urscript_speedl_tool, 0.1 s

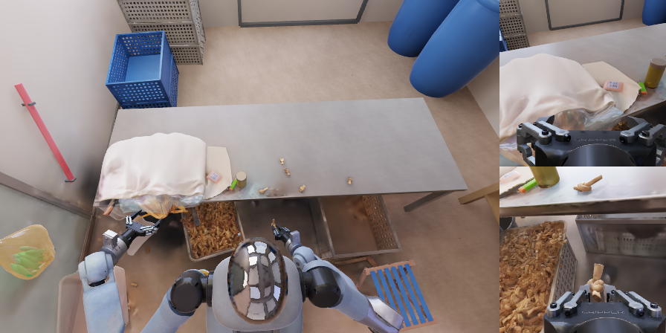R 130 1331 293, -37 68 64, 93 21 31, 20. L -443 1031 279, 29 56 77, 93 1 -36, 103. Camera 1273, 0 89 45, 100 0 0

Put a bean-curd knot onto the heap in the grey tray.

speedl(in_tool([-0.024, -0.016, 0.035, 0.00, 0.00, 0.00]), a=5) # right
rq_move(255) # right
speedl(in_tool([0.000, 0.000, 0.000, 0.00, 0.00, 0.00]), a=5) # left
rq_move(0) # left
